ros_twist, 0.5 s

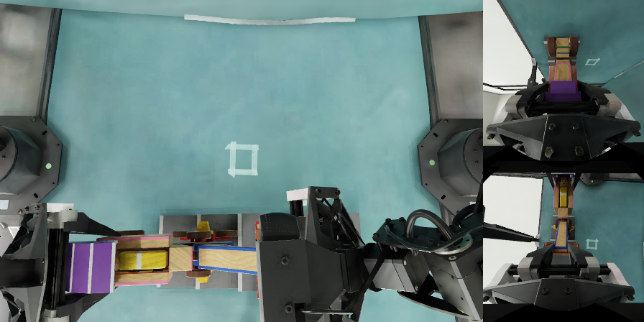R -166 -33 265, -4 56 -83, 100 6 -1, 31. L -172 186 202, 4 -61 -79, 100 3 2, 63. Camera -131 8 668, 21 -1 -98, 0 -100 1

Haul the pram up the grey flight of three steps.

right_twist: {linear: {x: 0.006, y: -0.043, z: 0.022}, angular: {x: -0.01, y: -0.02, z: -0.02}}
right_gripper: {position: 0.000}
left_twist: {linear: {x: -0.001, y: -0.045, z: 0.021}, angular: {x: -0.03, y: -0.01, z: 0.00}}
left_gripper: {position: 0.021}
